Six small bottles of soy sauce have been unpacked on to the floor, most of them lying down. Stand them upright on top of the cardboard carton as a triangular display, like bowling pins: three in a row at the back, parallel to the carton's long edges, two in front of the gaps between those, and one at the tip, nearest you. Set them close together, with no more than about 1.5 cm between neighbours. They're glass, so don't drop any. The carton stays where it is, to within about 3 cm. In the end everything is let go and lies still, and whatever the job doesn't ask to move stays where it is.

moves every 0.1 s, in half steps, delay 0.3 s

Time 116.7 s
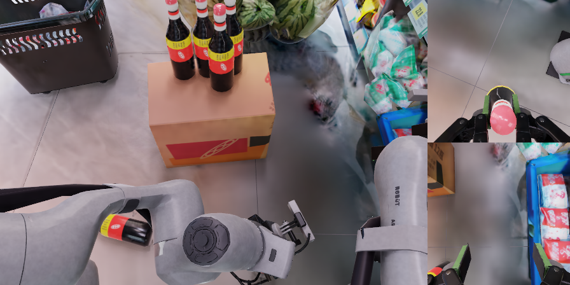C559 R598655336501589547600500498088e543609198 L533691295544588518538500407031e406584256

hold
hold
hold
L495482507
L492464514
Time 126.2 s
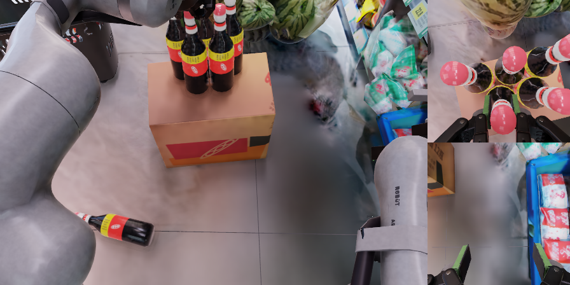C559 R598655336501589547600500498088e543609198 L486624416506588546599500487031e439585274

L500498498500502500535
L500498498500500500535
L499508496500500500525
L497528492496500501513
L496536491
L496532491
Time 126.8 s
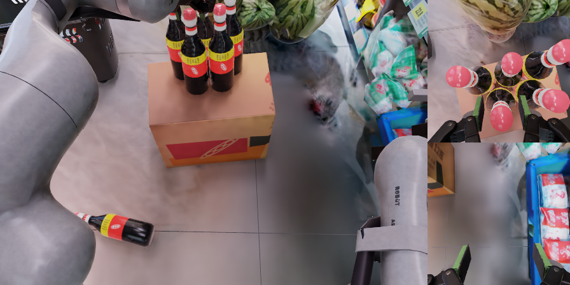C559 R598655336501589547600500498088e543609198 L486619416507587549599500487065e439585274

L497524492
L499512496
hold
L500496500
L500494500
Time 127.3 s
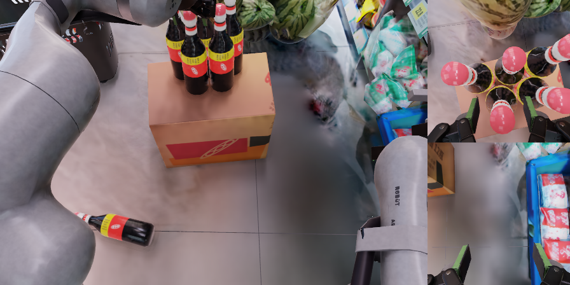C559 R598655336501589547600500498088e543609198 L485624415506589546599500487065e439585274

L497490484
L495488470502498500500
L487486439500492500500
L478486411500484502500
L466490376498472500500
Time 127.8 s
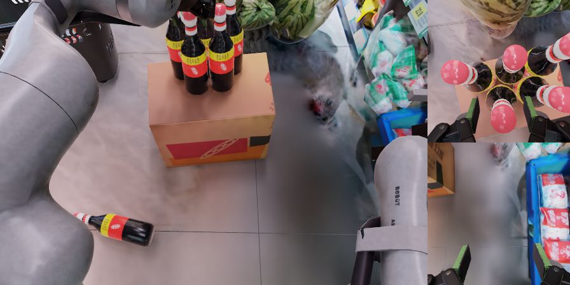C559 R598655336501589547600500498088e543609198 L485623415507588546599499487065e436584272

L452498348496460501500
L438506334496450499523
L429514332498442498523
L423522341498438500522
L417528352498434500509
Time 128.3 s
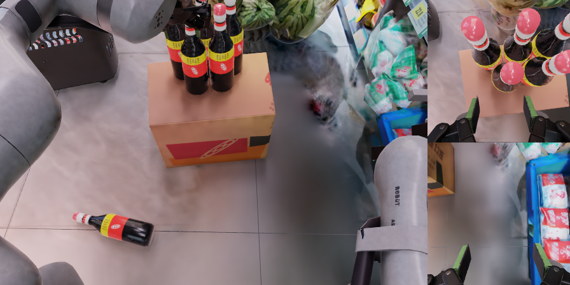C559 R598655336501589547600500498088e543609198 L480622396498589546600500504066e425582262

L410534362500432502500
L406538371501432504500
L400544372503432504500e462522401
L394548373503430504500e466528398
L386554374503430504500
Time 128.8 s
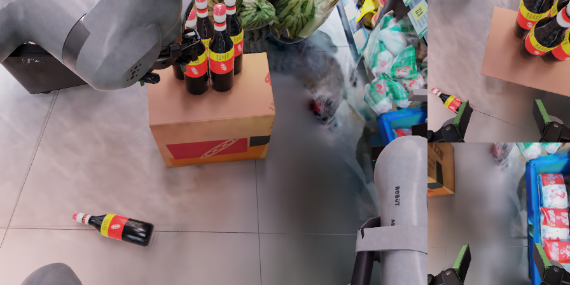C559 R598655336501589547600500498088e543609198 L466628365482591537589499545088e410584243

L384560373503432504500
L385570378502436498500
L383576381499438496500
L385586389493442485500
L388594394489446474500e469566394
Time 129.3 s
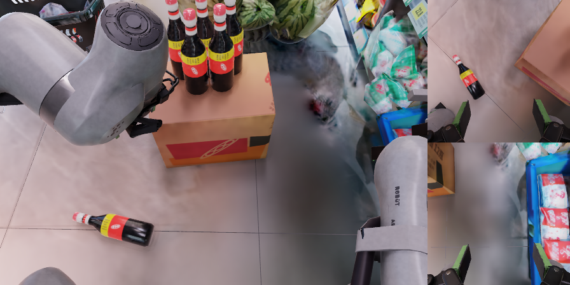C559 R598655336501589547600500498088e543609198 L450638345468591527567501574088e404589229

L392602410485452460500e469572396
L392610420483456452500
L402620438484462446500
L410628453485468442500
L423636469487476439500
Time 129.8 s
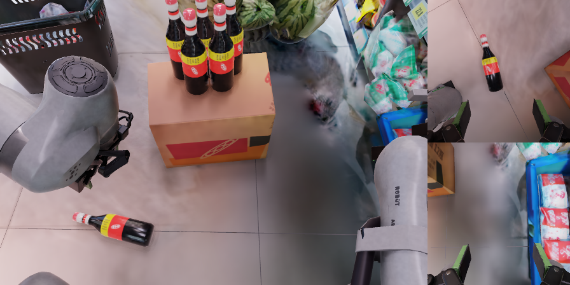C559 R598655336501589547600500498088e543609198 L427659326478597506538503592088e397600212

L432640482489482437500
L443642498489484439500e495500505
L449642509489486441500e491474540
L458640518487490448500
L463642523484492454500
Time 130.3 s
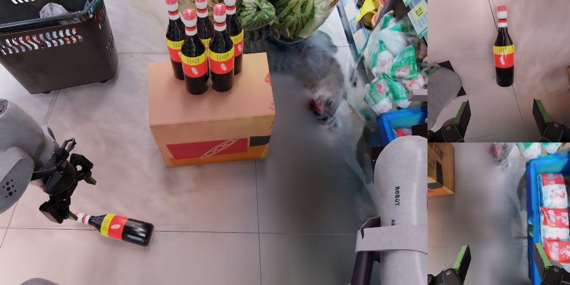C559 R598655336501589547600500498088e543609198 L415684320513599496527500596088e392607206

L474636525484496466500
L481632528484498478500
L486614525486500492500
L485598521488500502500e498440635
L480574516491498508500e511448608
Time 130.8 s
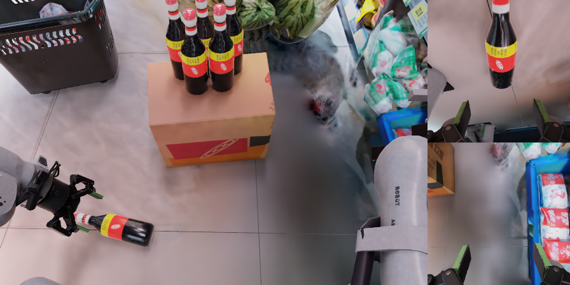C559 R598655336501589547600500498088e543609198 L415710322546588493525495597088e386605216

L477560510494498509500
L471538507496496511500
L467524506497494509500
L465510506497494507500
L465506508499494506500
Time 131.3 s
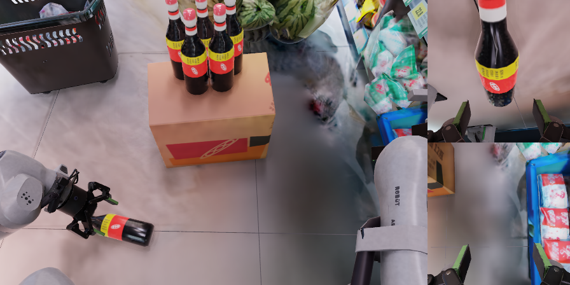C559 R598655336501589547600500498088e543609198 L419724323548587488528498596088e382599232

L465504508499494504500
L465504508499494506500
L467504508497496505500
L470502505497496505500
L478500504
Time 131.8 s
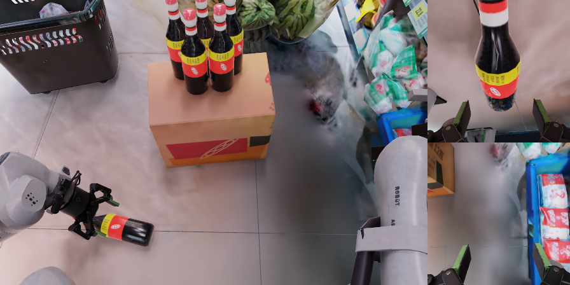C559 R598655336501589547600500498088e543609198 L418726323547587489527498596088e383598234

L490498502
hold
L504496499
L506496501
L506496501
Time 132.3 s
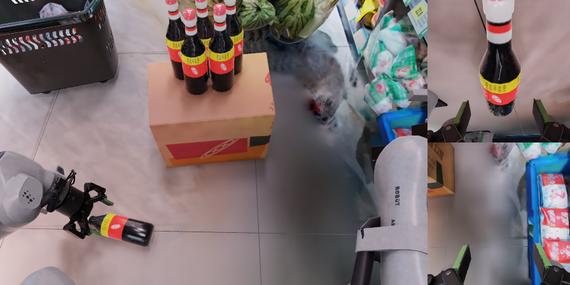C559 R598655336501589547600500498088e543609198 L413726324545589488524500597088e385596236

L506496501
L506496501
L506496499
L506498499
L504498499
L504498501
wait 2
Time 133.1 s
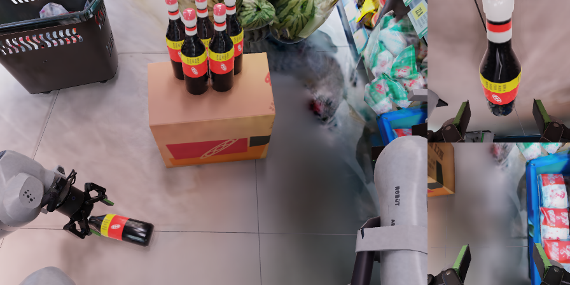C559 R598655336501589547600500498088e543609198 L414726324545588488525500597088e384596237

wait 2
L510516498
L518532497
L528554495
L533566494
L531570490
L516554489501500506500
L506550487502500510500
L498544488502500510500
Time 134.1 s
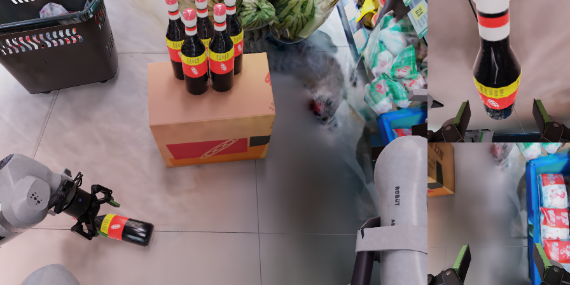C559 R598655336501589547600500498088e543609198 L420733324549586488525500597088e381597242

L498544488502500510500
L498542486502500510500
L494536489504502509500
L492534489504502509500
L492532489504502509500
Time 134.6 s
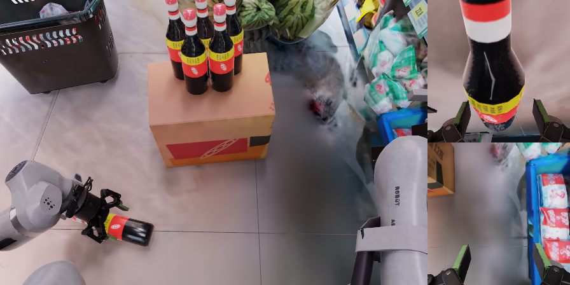C559 R598655336501589547600500498088e543609198 L424738323549586487525500597088e379598248

L492534489504502509500
L492532489504502511500
L488528490504502511500
L484522491504502511500
L482518489504502511500
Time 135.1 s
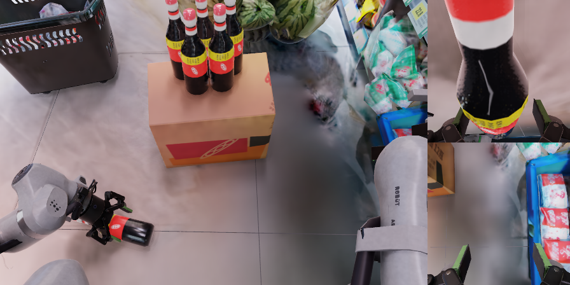C559 R598655336501589547600500498087e543609198 L425741323550586487525500597088e378599252

L480516491504500511500
L480514491504500511500
L482514491504500511500
L484514489504502509500
L486510490501502508500
